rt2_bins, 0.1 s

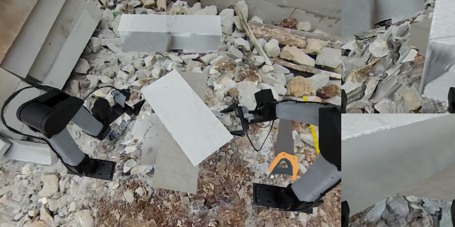R 277 -171 132, -21 92 -35, 98 22 1, 98. L 356 266 140, 83 -47 -30, -49 -87 -1, 98. Camera 52 -3 831, 32 11 -94, 14 -99 -7

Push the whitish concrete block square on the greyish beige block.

0 128 128 128 128 128 128 0 128 128 128 128 128 128 0
